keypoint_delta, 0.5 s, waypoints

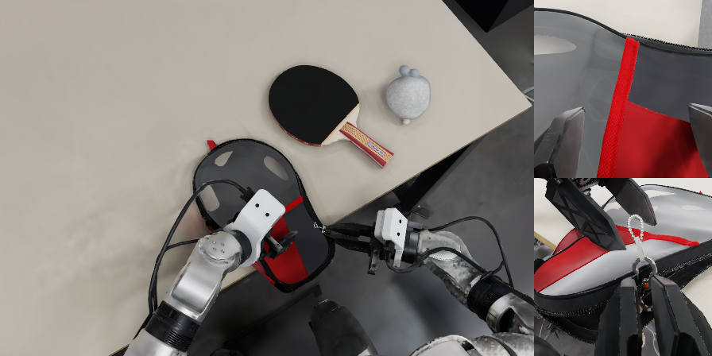R 105 802 196, -96 17 23, 25 8 97, 7. L 20 808 218, 55 67 50, 71 -5 -70, 59. Camera 844, 0 94 34, 100 0 0

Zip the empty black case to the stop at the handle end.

R506500464499500473489491460 L496509496498509492489512497
